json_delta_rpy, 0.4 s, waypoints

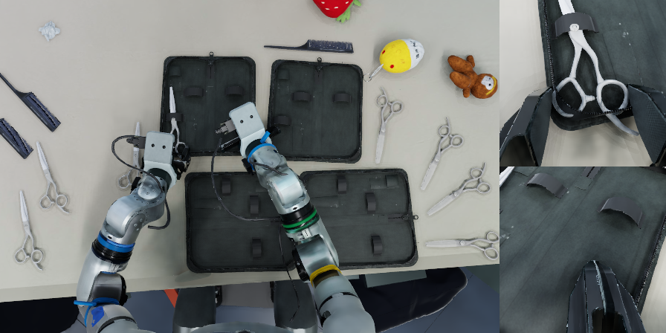R 412 -23 15, 75 32 -59, 39 -92 0, 0. L 369 114 14, 72 -18 -67, -24 -97 0, 56. Camera 152 -9 845, 19 -4 -98, -9 -100 2

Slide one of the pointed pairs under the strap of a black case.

{"right": {"position": {"x": -1.5, "y": -0.2, "z": -2.7}, "rotation": {"roll": -0.1, "pitch": 1.3, "yaw": 0.4}}, "left": {"position": {"x": 14.6, "y": -1.1, "z": -0.9}, "rotation": {"roll": 1.2, "pitch": -0.1, "yaw": 2.0}, "grip": 0.18}}
